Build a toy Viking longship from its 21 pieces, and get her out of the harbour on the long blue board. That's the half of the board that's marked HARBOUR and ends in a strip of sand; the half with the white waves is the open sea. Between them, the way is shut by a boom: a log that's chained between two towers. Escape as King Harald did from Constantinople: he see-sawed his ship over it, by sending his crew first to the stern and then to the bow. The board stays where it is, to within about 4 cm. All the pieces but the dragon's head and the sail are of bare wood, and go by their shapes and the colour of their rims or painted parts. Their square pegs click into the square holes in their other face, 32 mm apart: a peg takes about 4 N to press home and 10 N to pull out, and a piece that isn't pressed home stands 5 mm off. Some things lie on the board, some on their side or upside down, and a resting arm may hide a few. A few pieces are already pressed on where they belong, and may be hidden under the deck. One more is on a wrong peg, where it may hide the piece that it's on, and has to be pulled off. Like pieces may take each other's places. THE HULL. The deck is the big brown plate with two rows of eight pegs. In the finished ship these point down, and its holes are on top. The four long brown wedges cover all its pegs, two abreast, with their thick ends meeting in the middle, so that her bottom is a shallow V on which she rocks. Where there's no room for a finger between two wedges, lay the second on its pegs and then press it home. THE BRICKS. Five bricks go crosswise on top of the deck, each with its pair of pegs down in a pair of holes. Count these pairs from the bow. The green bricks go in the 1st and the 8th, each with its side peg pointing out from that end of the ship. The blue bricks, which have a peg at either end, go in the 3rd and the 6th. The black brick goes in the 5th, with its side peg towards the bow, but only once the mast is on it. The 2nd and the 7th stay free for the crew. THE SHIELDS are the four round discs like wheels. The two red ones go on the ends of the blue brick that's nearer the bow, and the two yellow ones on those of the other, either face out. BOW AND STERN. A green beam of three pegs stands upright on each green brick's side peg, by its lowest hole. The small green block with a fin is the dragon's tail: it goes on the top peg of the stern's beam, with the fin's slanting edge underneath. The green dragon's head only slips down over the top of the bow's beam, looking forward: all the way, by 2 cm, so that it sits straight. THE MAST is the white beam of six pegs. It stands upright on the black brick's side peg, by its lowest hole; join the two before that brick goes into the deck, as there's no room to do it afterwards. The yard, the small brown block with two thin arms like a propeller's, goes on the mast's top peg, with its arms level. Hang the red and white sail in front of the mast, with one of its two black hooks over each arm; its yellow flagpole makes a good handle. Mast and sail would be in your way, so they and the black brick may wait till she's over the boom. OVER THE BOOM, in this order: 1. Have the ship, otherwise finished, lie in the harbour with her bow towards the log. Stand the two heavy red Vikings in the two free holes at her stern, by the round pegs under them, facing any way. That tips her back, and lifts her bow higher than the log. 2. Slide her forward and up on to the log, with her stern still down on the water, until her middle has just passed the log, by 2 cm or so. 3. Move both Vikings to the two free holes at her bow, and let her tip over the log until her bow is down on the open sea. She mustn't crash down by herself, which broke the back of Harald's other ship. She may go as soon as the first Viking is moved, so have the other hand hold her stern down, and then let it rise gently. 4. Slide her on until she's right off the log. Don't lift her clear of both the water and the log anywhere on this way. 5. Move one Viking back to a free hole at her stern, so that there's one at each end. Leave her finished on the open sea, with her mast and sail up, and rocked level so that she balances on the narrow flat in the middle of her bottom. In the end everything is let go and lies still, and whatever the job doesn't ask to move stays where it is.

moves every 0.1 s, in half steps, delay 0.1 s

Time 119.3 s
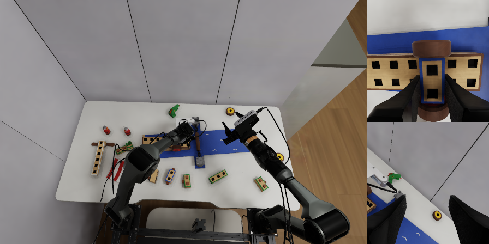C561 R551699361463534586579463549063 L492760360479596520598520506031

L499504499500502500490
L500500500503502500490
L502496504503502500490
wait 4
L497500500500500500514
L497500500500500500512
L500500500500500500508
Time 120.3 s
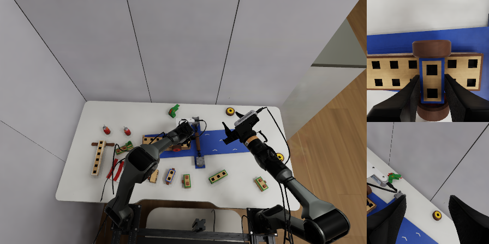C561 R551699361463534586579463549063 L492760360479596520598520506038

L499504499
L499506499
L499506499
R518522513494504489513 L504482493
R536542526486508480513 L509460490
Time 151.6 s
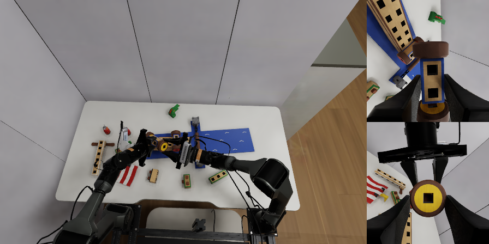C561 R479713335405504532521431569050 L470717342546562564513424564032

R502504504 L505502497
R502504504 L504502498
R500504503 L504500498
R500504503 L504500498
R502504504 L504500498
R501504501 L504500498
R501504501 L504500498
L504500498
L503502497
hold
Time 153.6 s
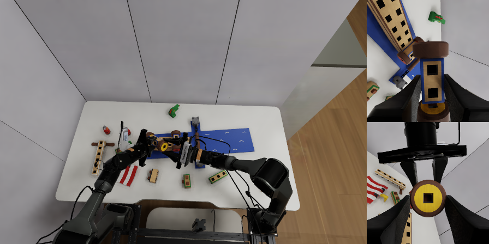C561 R480713335405503531520431569050 L470718342546562564514424564032

R503510500
R500508500
R500506500
R500506500
R501506501
R500506503
R500506503
R501506501
R501506501
R501506501
R500504500
R500504500
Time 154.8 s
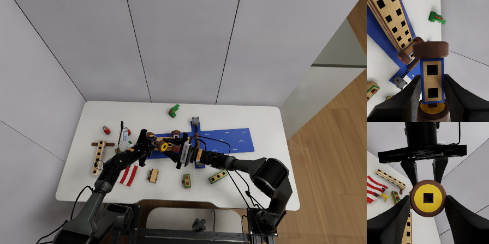C561 R480714335405503531520431569050 L470718342546562564514424564032

hold
R500496500 L496496504
R500496500 L496496504
R504494501 L496496504
R508492500 L498496506
R509490502 L496496504
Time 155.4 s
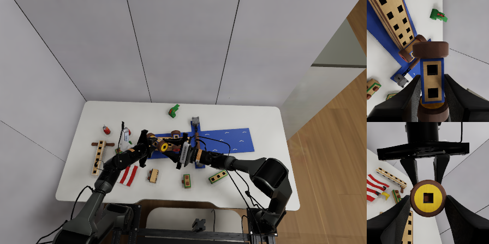C561 R480715335405505531520431570050 L471718341547562562514425565032

R507490504 L496496504
R509490505 L497498503
R509490505 L497498503
R507490504 L497498503
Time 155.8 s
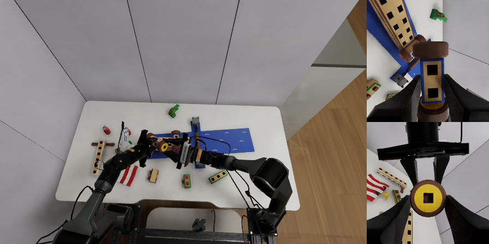C561 R480715335405505531519431570050 L471718341547562562514425565032

R504492504 L497498503
R503494503 L497498503
R501496501 L497498503
R501496501 L497498503
R501496501 L497498503
R501496501 L497498503
R501496501
R501496501
R501496501
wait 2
R497500503
R495502506
R495508509499502499490 L507500495499502499490
R495516512497502497490 L512500489497506497490
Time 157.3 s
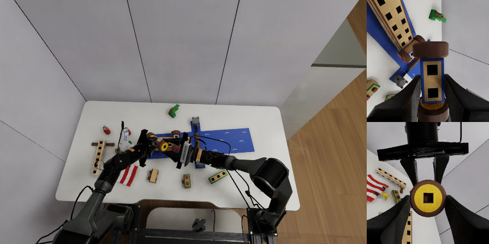C561 R480714336405504531520431569050 L471718342547562563514424564032

R495528514494504495490 L517500483496508496490
R495536517490506494490 L524498479494510495490
R498538517490506494490 L527498476493510493490
R500542518490508491490 L530498473493512493490
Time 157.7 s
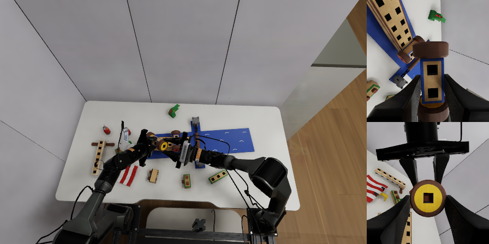C561 R479714336405504531520431570050 L470717342547562563514424564032

R501540517495504488490 L527498476494510492490
R501540517498502485490 L527498476494510492490
R501538517496502486490 L527498476493510493490
R502536515496502486490 L527498476493510493490
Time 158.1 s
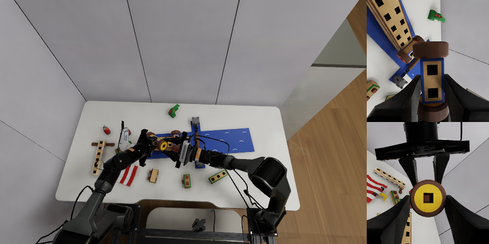C561 R479715337405504531520431569050 L471717342547562563514424563032

R500520506497502495490 L512500487496504496490
R499502499497500500490 L500504497499500499490
R499500499499500501490 L497504500500498500490
R500500497 L496504502
R500502497 L497504500
R499502499 L497504500
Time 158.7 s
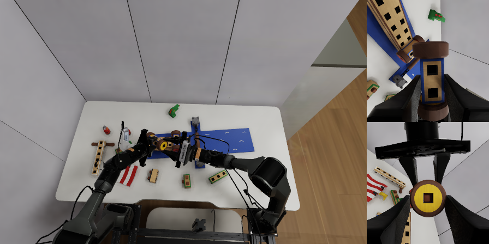C561 R479715337405504531520430569050 L471717342547561563514424563032

L497506497
R500502497 L497506497
L499504499
R500504497 L497506497
R500502497 L499506499
R498502496 L499506499
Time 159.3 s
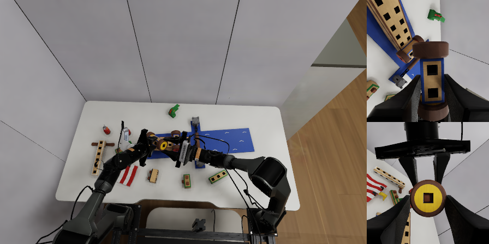C561 R479714337405504531520430569050 L471717342547561563514424563032

L500504497
L500504497
L500504497
hold
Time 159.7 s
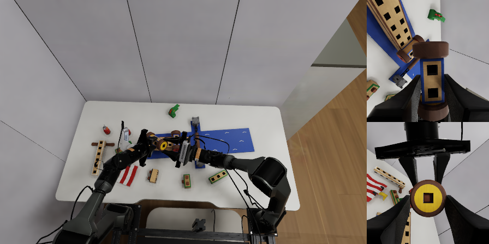C561 R479715337405504531520430569050 L471717342548561563514424563032

hold
hold
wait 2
R500500503499500501514
R500500503499500501514
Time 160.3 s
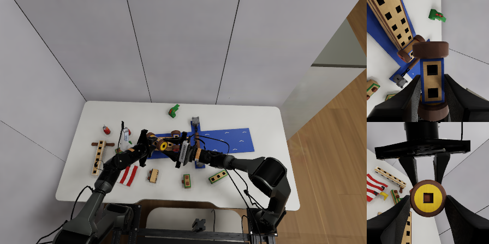C561 R479715337405504531520431569052 L471718341548562563514424564032

R500500500501500501509
R498496496
R497496495506496500500
R497496495
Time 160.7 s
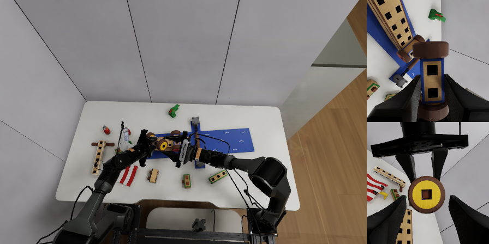C561 R479715338406505533521433571063 L471717341548561563514424564032

R521496489
R544496483
R575484497501508499500
R595470520500518497500
R605454556497534495500 L506508505498510511490
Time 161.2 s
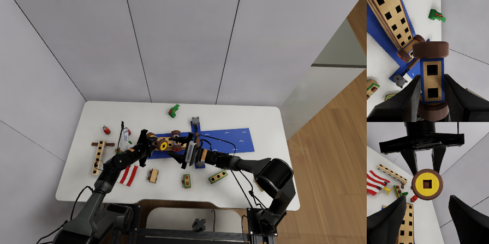C561 R487715337406506535521432570063 L471717341548561563514424564032

R611448583491546492500 L512516508497518521490
R617450588485552492500 L521530516495536539490
R624452586481554494500 L527542521493550550490
R610464566481546497500 L523552526492558560490
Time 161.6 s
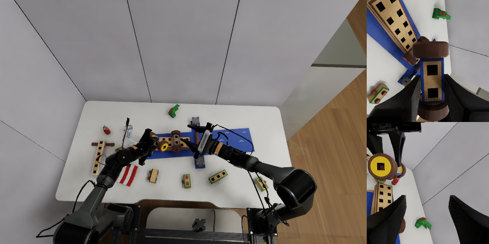C561 R506706350418511556535433565063 L472721343546569556531429563032

R592472547483536498500 L517560526492562566490
R554482527490522499500 L507562531493562568490
R525488511494510500500 L501564535491562570490
R507492504 L490562542491560570490
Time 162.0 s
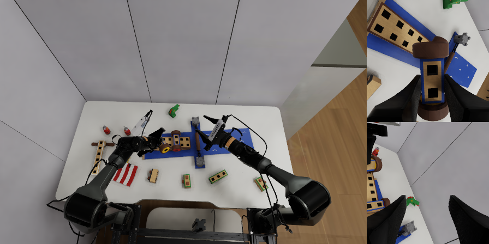C561 R520702357430518570546436562063 L474731347533586538572451548032

R503490503 L484562545493560571490
R501488501 L479560551494558570490
R501488501 L478558555496554571490
R501490501 L480558544497540554490
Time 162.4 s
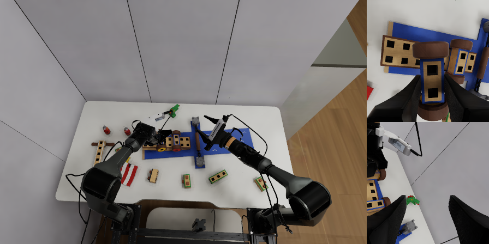C561 R520702357431518570547437562063 L472742354508596526597486522032

R500492500 L483562528498526536490
R500494500 L490542515498514517490
L499520510502508507490
L503508505503506503490
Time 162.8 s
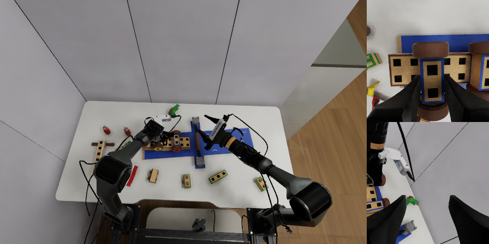C561 R520701357431517570547437562063 L469750358493597524600505508032

L503504503
L503506500
L504506498
L504504498
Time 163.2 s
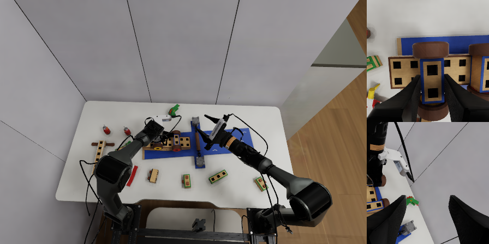C561 R520701357431517570547437562063 L469751359493596525600506507032

L503504500
hold
hold
hold
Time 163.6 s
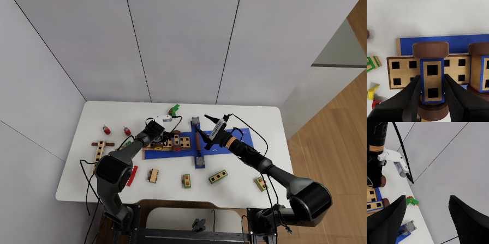C561 R520701357431517570547437562063 L469751359493596525600506506032

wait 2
L500502497
L500504497
L500504497
L501504499
L501504499
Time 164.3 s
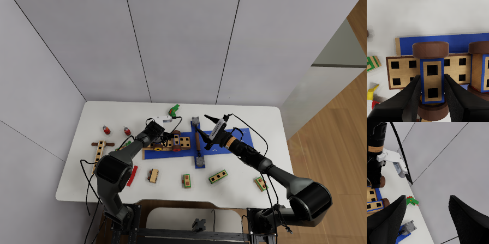C561 R520701357431517570547437562063 L469752359493596525600506505032

L500506500499500501490
L499508499
L499508499
L493510499501500490490
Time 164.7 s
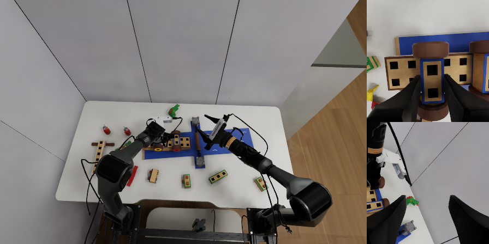C561 R520701357431517570547437562063 L469753359492597525600507505032

L484512499500500482490
L480514498501500474490
L479510500501496472490
L484506499503496470490
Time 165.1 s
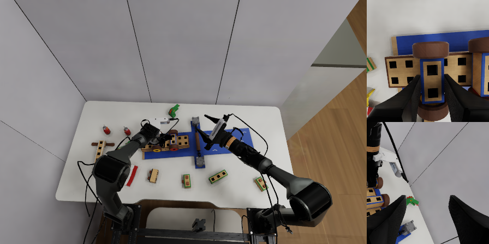C561 R520701357431517570547437562063 L467755358501597525600499503032

L484506499503498470490
L484506499503498470490
L484508497501498472490
L490510496499498480490
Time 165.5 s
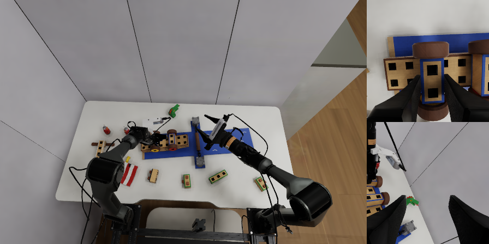C561 R520701357431517570547437562063 L465756359516595527598483503032

L496510496498498490490
L497510497498496496490
L498510496
L498508496
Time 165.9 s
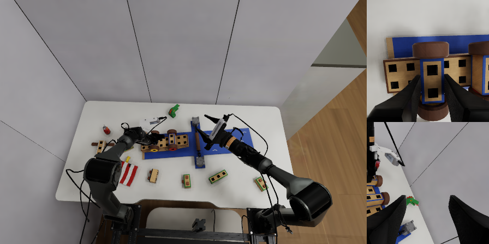C561 R520701357431517570547437562063 L464756359521594528597477503032

L498510493
L498510493
L498510493
L498510493
L498508493
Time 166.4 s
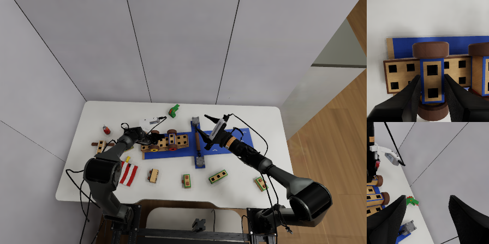C561 R520701357431517570547437562063 L463756359521593528597477503032

L498508493
L495506490
L492500488
L494502486
L496504486
L498504485
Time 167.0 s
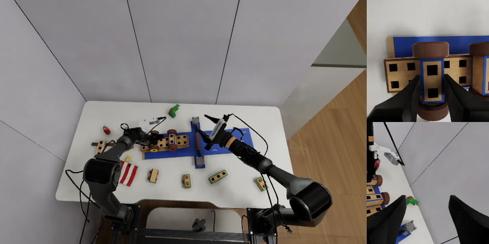C561 R520701357431517570547437562063 L463756359521593528597477504032

L496504486
L495502488
L496500486
L497500489
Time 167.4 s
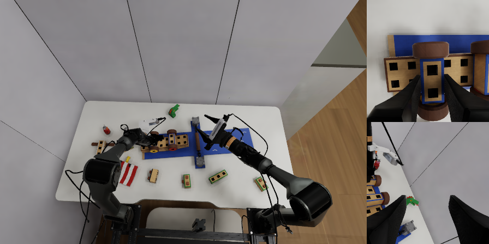C561 R520701357431517570547437562063 L463757358521593529597476505032

L498502490
L501502493
L500504494
L500504494
L500504494
L500504494
L500502494
L500502494
L500502494
L500502494
hold
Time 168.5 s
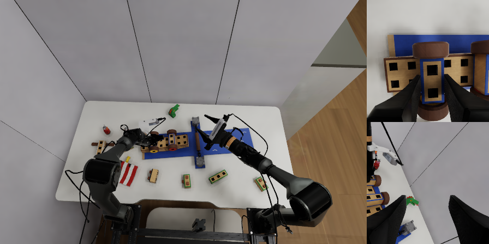C561 R520701357431517570547437562063 L463757358521593529597476505032

L498504496
L497506497
L499520486493502499490
L503532476487504502490
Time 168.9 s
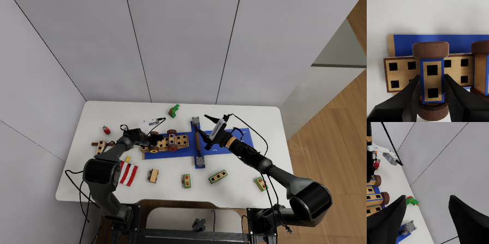C561 R520701357431517570547437562063 L463757358522593528597476505032

L502544462482504502490
L500556449476504503490
L500560443475506504490
L499560438472506504490
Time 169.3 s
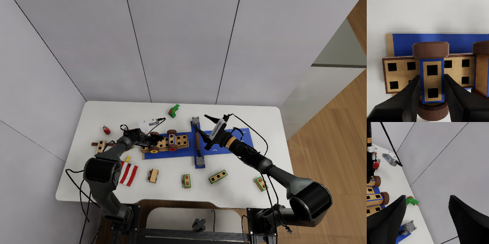C561 R520701357431517570547437562063 L463759358522593528597475505032

L499554441473506506490
L498552442475506504490
L500526470487502502490
L501502496499500501490
L500498500501500501490
L500498500501500501490
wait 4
L503498497499500504490
L504496498499500507490
